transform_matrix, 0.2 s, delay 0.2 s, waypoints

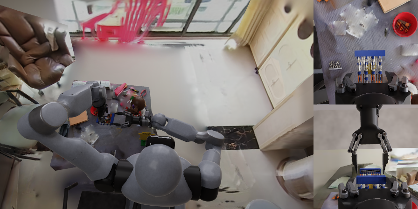R 377 308 240, 0 100 1, 100 0 0, 71. L 377 357 246, 0 1 -100, 100 0 0, 75. Camera -130 -1 1291, 52 3 -86, 8 -100 1
right matrix: 0.004 1.000 0.001 0.377 -0.005 -0.001 1.000 0.308 1.000 -0.004 0.005 0.240; gripper: 0.071
left matrix: -0.001 1.000 0.003 0.377 1.000 0.001 0.013 0.357 0.013 0.003 -1.000 0.246; gripper: 0.075

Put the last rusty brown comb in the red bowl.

right matrix: 0.008 1.000 0.002 0.378 -0.004 -0.001 1.000 0.308 1.000 -0.008 0.004 0.240; gripper: 0.055
left matrix: 0.007 1.000 0.011 0.377 1.000 -0.007 0.003 0.341 0.003 0.011 -1.000 0.245
